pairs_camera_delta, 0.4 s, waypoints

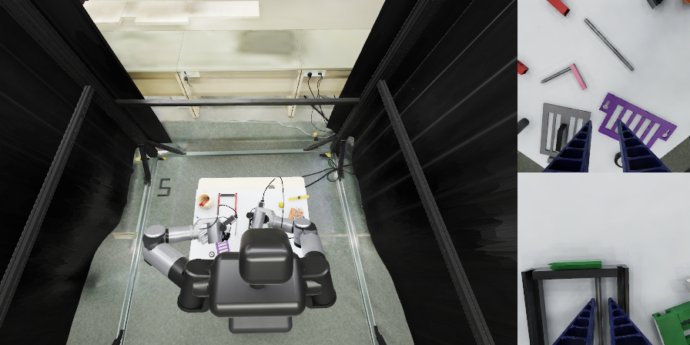R 11 319 1422, 4 17 99, 99 15 -6, 16. L -212 367 1281, 7 28 96, 69 68 -24, 28. Camera 1440, 1 -42 -91

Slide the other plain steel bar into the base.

R: position x=+0 y=+0 z=+0 rotation rx=+0.0 ry=-0.1 rz=+0.0 grip=-1 | L: position x=+39 y=+25 z=+30 rotation rx=+2.4 ry=-7.4 rz=-23.8 grip=+1
